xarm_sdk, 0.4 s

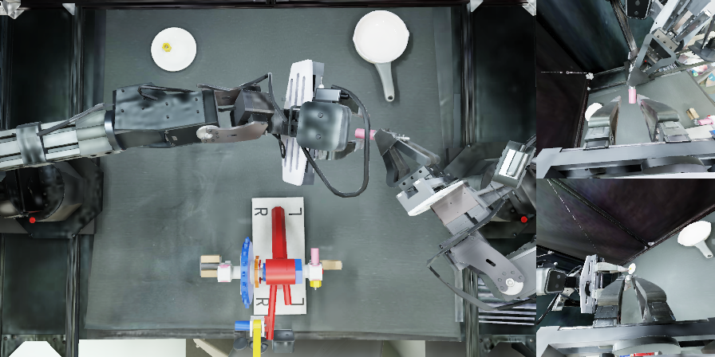R 63 -155 335, 83 48 -27, 8 -59 -80, 10. L 78 -125 318, 0 -90 -43, -98 8 -17, 29. Camera -21 -3 832, 6 1 -100, 0 -100 -1
right.set_servo_cartesian([63.5, -155.4, 335.3, -108.8, -32.3, -49.4])
right.set_gripper_position(145)
left.set_servo_cartesian([77.7, -125.0, 317.5, -158.1, -62.1, -114.5])
left.set_gripper_position(397)

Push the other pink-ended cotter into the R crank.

right.set_servo_cartesian([63.3, -155.2, 334.7, -108.8, -32.4, -49.5])
right.set_gripper_position(0)
left.set_servo_cartesian([72.7, -126.4, 319.3, -158.1, -62.1, -115.0])
left.set_gripper_position(0)
